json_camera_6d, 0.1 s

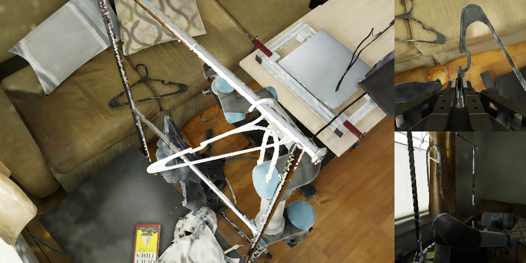R 75 -185 1985, -13 1 99, 94 -32 12, 7. Camera 1963, 0 -44 -90
{"arm": {"position": [0.075, -0.185, 1.985], "rotation": [-0.320, -0.947, -0.033, 0.939, -0.322, 0.124], "gripper": 0.007}}

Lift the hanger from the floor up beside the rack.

{"arm": {"position": [0.104, -0.213, 1.877], "rotation": [-0.613, -0.786, -0.075, 0.749, -0.609, 0.260], "gripper": 0.000}}
